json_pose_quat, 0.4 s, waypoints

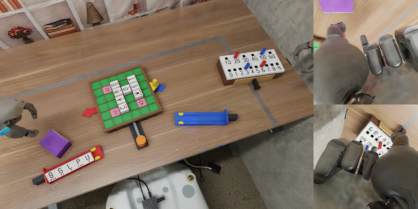R 425 -630 168, 1 0 -100, -98 19 -1, 43, tips -67 -137 232, -62 -190 232, -30 -138 133, -6 -138 135, 8 -150 123. L 530 291 150, 0 0 -100, 100 -1 0, 40, tips -67 140 221, -68 192 223, -35 150 122, -17 156 123, 5 158 114. Camera 173 11 783, 41 -15 -90, -35 -94 0
{"right": {"position": [0.425, -0.630, 0.168], "rotation": [0.004, -0.636, 0.772, -0.001], "gripper": 0.043, "thumb": [-0.067, -0.137, 0.232], "index": [-0.062, -0.190, 0.232], "middle": [-0.030, -0.138, 0.133], "ring": [-0.006, -0.138, 0.135], "little": [0.008, -0.150, 0.123]}, "left": {"position": [0.530, 0.291, 0.150], "rotation": [0.001, -0.712, -0.702, 0.000], "gripper": 0.040, "thumb": [-0.067, 0.140, 0.221], "index": [-0.068, 0.192, 0.223], "middle": [-0.035, 0.150, 0.122], "ring": [-0.017, 0.156, 0.123], "little": [0.005, 0.158, 0.114]}}

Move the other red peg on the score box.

{"right": {"position": [0.421, -0.631, 0.169], "gripper": 0.045, "thumb": [-0.066, -0.138, 0.232], "index": [-0.062, -0.189, 0.232]}, "left": {"rotation": [0.001, -0.712, -0.702, 0.001], "gripper": 0.042, "thumb": [-0.067, 0.141, 0.221], "index": [-0.068, 0.191, 0.222]}}
